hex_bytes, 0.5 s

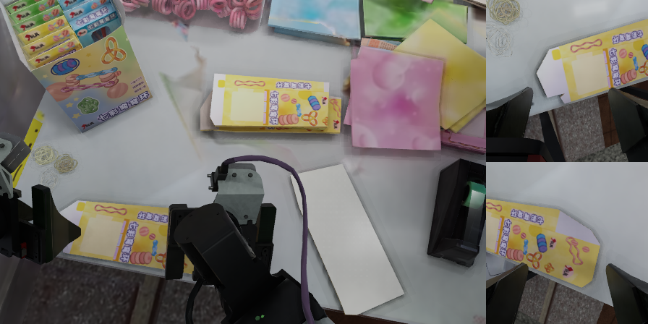R -50 629 137, -28 72 64, 95 28 10, 87. L -283 624 168, 45 72 53, 89 -28 -37, 87. Camera 697, 0 92 39, 100 0 0

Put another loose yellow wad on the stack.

7618348A87FC7F180F0007567B68C27FA7DF7EE000
